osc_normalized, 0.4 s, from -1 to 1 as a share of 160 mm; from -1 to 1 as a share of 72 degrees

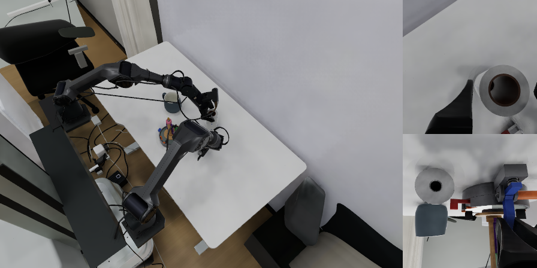R 335 -46 63, -25 79 -56, -95 -31 -1, 9. L 517 -49 109, 40 -33 -85, -62 -79 1, 76. Camera -2 -611 1095, 34 43 -84, 78 -62 0

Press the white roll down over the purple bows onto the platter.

[0.000, 0.000, 0.000, 0.000, 0.000, 0.000, 1.00, 0.020, -0.017, -0.043, 0.000, 0.000, 0.000, -0.52]
